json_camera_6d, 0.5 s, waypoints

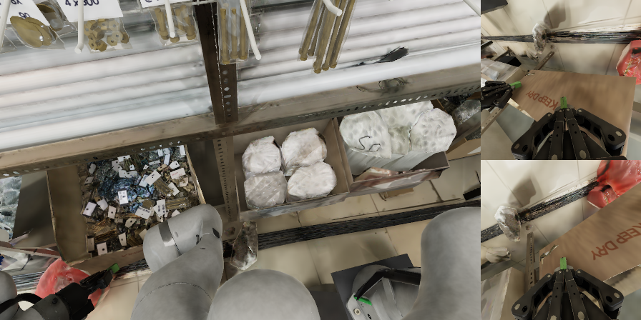R -189 278 850, -23 4 97, -97 -12 -22, 0. L -403 348 817, 43 -25 87, -83 27 49, 0. Camera 1002, 0 -44 -90
{"right": {"position": [-0.189, 0.278, 0.850], "rotation": [-0.108, 0.992, -0.061, -0.967, -0.119, -0.224], "gripper": 0.000}, "left": {"position": [-0.403, 0.348, 0.817], "rotation": [0.353, 0.931, 0.092, -0.831, 0.267, 0.489], "gripper": 0.000}}

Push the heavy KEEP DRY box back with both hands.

{"right": {"position": [-0.199, 0.254, 0.857], "rotation": [-0.128, 0.992, -0.016, -0.960, -0.128, -0.250], "gripper": 0.000}, "left": {"position": [-0.415, 0.323, 0.823], "rotation": [0.380, 0.914, 0.140, -0.830, 0.270, 0.488], "gripper": 0.000}}
